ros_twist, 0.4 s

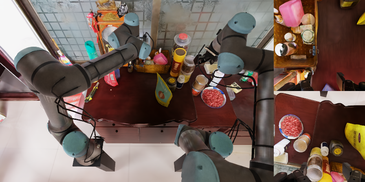R 367 -296 375, 29 3 -96, -19 98 -3, 74. L 569 73 221, 11 0 -99, -99 4 -11, 52. Camera -181 29 983, 53 3 -84, 1 -100 -3

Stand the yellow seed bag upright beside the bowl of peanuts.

right_twist: {linear: {x: -0.003, y: 0.227, z: -0.117}, angular: {x: -0.09, y: 0.39, z: 0.36}}
right_gripper: {position: 0.056}
left_twist: {linear: {x: -0.106, y: 0.209, z: 0.109}, angular: {x: 0.01, y: 0.08, z: 0.02}}
left_gripper: {position: 0.052}
